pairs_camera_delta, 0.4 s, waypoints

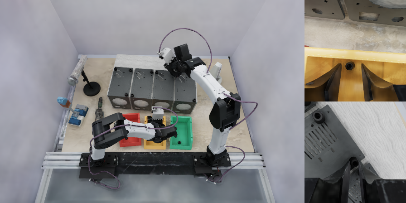R 117 -171 960, -36 -14 92, 62 -77 13, 15. L 7 130 996, -11 -44 89, 99 -2 11, 33. Camera 970, 1 -47 -88

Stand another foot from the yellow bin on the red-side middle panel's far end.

R: position x=-1 y=-1 z=-3 rotation rx=+0.3 ry=+0.3 rz=+0.9 grip=-4 | L: position x=-2 y=+5 z=+4 rotation rx=-0.6 ry=+0.1 rz=+1.1 grip=-1
